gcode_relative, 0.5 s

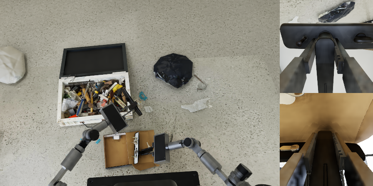R 333 -13 40, 2 77 -64, -100 7 6, 22. L 564 42 192, 59 -75 -31, 81 52 29, 22. Camera 15 8 1428, 46 -1 -89, -5 -100 -1

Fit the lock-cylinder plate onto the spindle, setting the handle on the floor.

T1 G91 G1 X-0.6 Y-10.3 Z19.5 A0.0 B0.0 C0.0 S0.3
T2 G91 G1 X0.0 Y0.0 Z0.0 A0.0 B0.0 C0.0 S0.0
